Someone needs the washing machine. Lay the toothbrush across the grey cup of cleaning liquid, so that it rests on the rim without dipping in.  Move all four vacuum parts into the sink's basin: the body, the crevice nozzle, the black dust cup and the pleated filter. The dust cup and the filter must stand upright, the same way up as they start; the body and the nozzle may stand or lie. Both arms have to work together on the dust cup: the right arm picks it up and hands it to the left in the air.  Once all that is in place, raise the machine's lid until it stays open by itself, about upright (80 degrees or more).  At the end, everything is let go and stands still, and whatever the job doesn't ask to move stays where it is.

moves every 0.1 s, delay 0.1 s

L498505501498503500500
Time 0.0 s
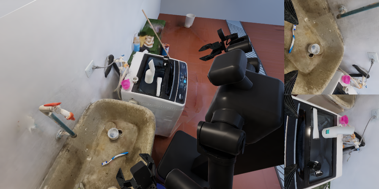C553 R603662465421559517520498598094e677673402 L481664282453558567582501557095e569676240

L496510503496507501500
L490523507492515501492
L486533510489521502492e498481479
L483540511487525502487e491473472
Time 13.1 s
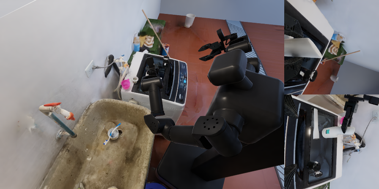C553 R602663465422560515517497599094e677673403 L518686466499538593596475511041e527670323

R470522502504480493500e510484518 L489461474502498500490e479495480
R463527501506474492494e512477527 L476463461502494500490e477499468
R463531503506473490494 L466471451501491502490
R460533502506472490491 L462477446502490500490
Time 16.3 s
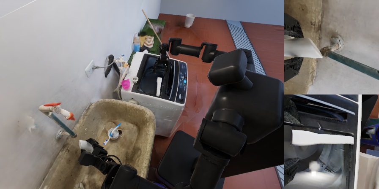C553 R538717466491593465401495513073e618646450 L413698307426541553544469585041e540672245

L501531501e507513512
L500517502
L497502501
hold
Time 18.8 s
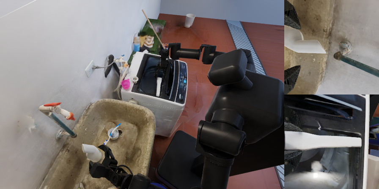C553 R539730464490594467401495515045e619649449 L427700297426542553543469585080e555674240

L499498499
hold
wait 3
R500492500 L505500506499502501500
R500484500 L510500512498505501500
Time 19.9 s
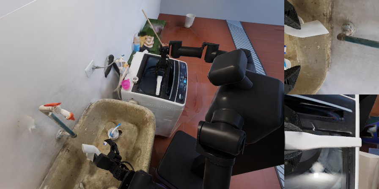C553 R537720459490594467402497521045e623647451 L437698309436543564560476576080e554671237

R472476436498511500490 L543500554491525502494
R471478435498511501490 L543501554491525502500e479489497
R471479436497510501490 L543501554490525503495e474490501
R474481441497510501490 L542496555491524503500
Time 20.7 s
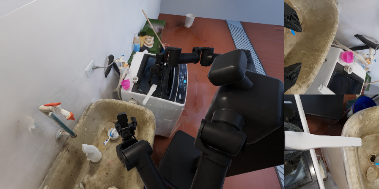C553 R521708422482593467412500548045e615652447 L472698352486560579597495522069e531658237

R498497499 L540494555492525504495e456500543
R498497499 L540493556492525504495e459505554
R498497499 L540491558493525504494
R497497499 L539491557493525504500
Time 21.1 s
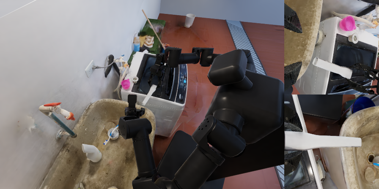C553 R521707421482593467412500548045e615653447 L489698373510570571599499487065e514656254

R498497499 L537493552493523504500
R498498500 L534494548493521504500
L523496533495515503500
L513496522497509502500
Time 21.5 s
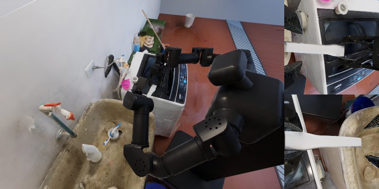C553 R521707421482593467412500548045e615652447 L503696391527577558591500459063e503654276

L504499510498503501500e498499515
L502499504e501503506
hold
hold
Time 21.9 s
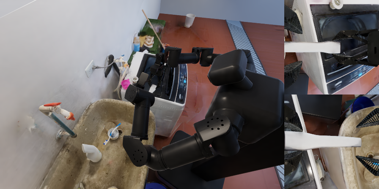C553 R520707421482593467412500548045e614652447 L506696396529579554588500453063e502653284

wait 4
L502506504
L504513508
L507522512
L509526514499500501500
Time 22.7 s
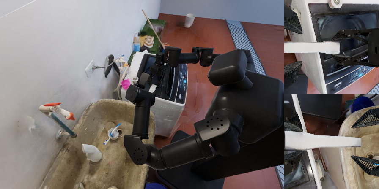C553 R520707421482593467412500548045e614652446 L507698398529579554588500453063e502654285

L509524512
L508519510
L503511505499500500460
L501505501499501500460
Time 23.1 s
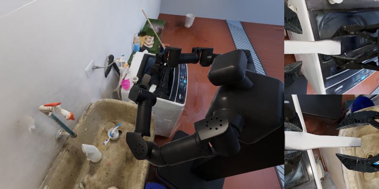C553 R520707421482593467412500548045e614652446 L510706403528579554588501452059e504658289

L499501500500500501460
L499500500500500501463
L501500500500500500470
L501500500500500500470
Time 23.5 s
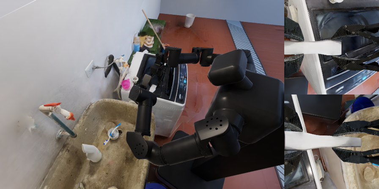C553 R521707421482592467412500548045e614652446 L510707403528580553588501452031e504658290

L501500500500500500470
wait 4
R500500500500500500527
R500500500500500500527
R500500500500500500524
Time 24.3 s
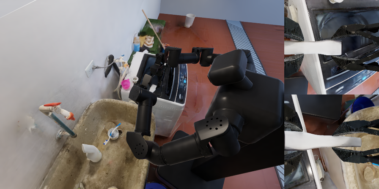C553 R520707421482593467412500548053e614652446 L510707403528580553588501452031e504658290

R501500499500500500512 L498500500
L498500500
L498500500
hold
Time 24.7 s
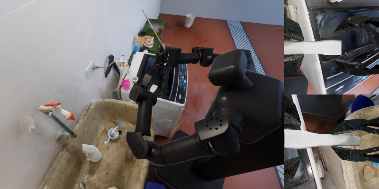C553 R520706421481593467412499548071e615652447 L510707403528580553588501452031e504658289

hold
R502493502 L496497495
R503486505 L494495491
R503474513499501502500 L487494477501499500490
R503467518499503503500 L482495465501498500490
R495478525496509508500 L474500451500496500490
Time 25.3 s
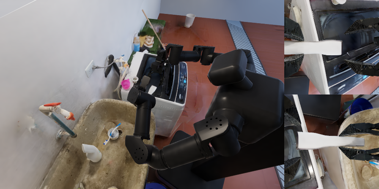C553 R522700424480592466413499549071e617651448 L507705397528580554588501453031e504656283

R488492526492514513500 L472502445500496499490
R486510529489519515505 L470510442500495500490
R484519530488521517505 L471516443500495500490e518495449
R485524529486522516506 L473523443499495499490e520495455
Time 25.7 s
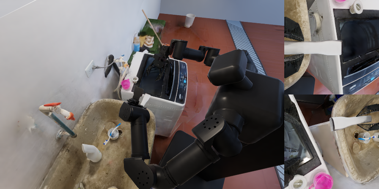C553 R515696435453581464427488567073e625655446 L495707375525579556591502458031e507652262

R484525527485521517500 L474526444499495499490
R483525527486521517505 L473529444499495499490
R483526527486522517500 L472531445499494499490
R482525526485521518505 L473533444499494499490
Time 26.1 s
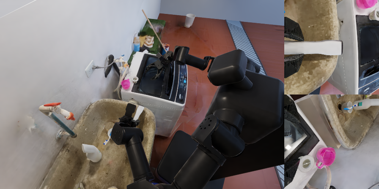C553 R506702448424557470454485588078e634669436 L484717354522579558593501463031e514648246

R481526525485521517500 L474533444499495500490
R477525519488517513500 L473533444499495500490e512498486
R471521511490512511500 L473533446499495499490e511505491
R473513504495507506500 L475533446499494499490
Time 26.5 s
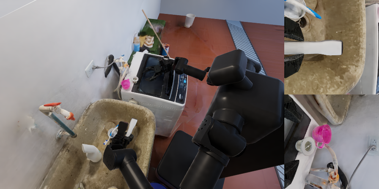C553 R497711458407534485482494598082e631679424 L472729332518579559595502469031e518644239

R478508499498502501500 L475533447499494499490
R487500498 L478532454499495499490
R495499499 L481531462500496500490
L489529479
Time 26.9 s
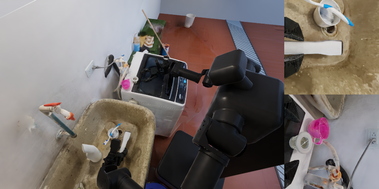C553 R490714458406530488486496599082e624681421 L463741313515579560597501475031e521648239

L495527492e503526516
L498520501e503521514
L498514502
L498506501
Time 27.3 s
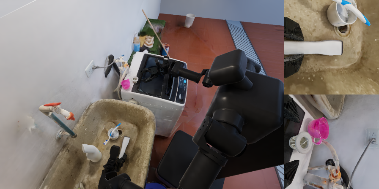C553 R490714458406530487486496599082e624681421 L461752309514579560597501476031e522657244

L499502502
hold
hold
hold
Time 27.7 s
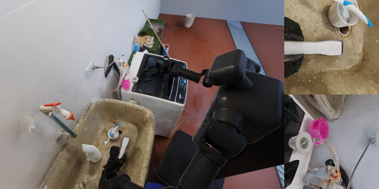C553 R490714458406530487486496599082e623681421 L461753309514579560597501476031e522658245

hold
R494503501 L500500500500500500525
R488507502 L500500500500500500525
R479508499 L500500500500500500522
R473509498 L500500500500500500510
R474506497
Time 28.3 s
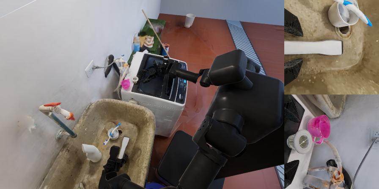C553 R484717458406531487485496599082e618680421 L461753309514579560597501476053e522658245

R479503498
R489500499500500500460 L499495497
R496499500500500500460 L499491494
R500499501500500500460e503497506 L497480486
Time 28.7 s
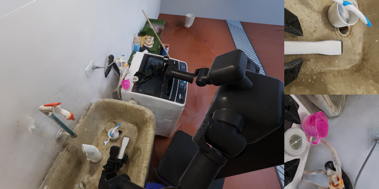C553 R478719457406530487485496599069e610678421 L461752309514579560597501476054e522657244

R501501501500500500460e504497507 L496472481
R502501503501500500460 L494468478
R501501503501501500460 L496469478
L498478483
